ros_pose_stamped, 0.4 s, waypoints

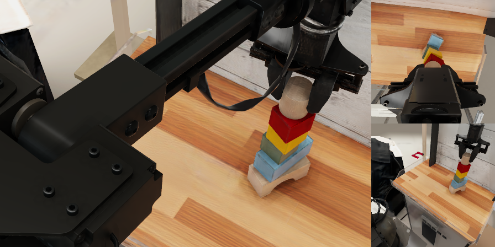R 325 -53 170, 1 -1 -100, 8 -100 1, 28. Camera -11 -130 610, 47 28 -83, 51 -86 0
pose: {position: {x: 0.3249, y: -0.0534, z: 0.1702}, orientation: {x: 0.999, y: 0.038, z: 0.004, w: 0.006}}
gripper: {position: 0.0279}

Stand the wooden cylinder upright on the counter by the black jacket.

pose: {position: {x: 0.3299, y: -0.0538, z: 0.1915}, orientation: {x: 0.999, y: 0.039, z: 0.008, w: 0.009}}
gripper: {position: 0.0000}
